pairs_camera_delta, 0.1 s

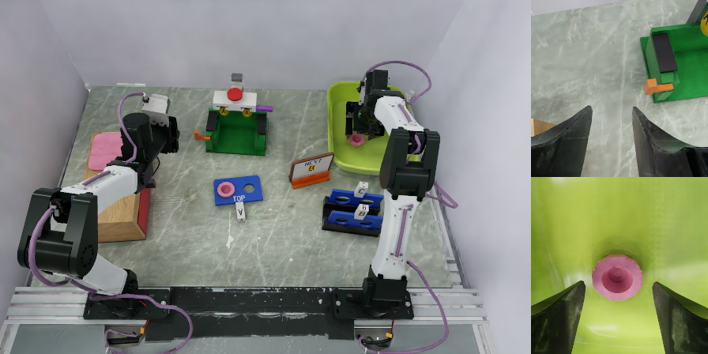R 299 -135 1144, 0 9 100, 100 6 -1, 66. L -266 -127 991, 16 -61 78, 98 18 -6, 41. Camera 946, 4 -51 -86

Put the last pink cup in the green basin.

R: position x=-4 y=-37 z=-68 rotation rx=+6.2 ry=+0.0 rz=+0.1 grip=+1 | L: position x=+0 y=+0 z=+0 grip=-1
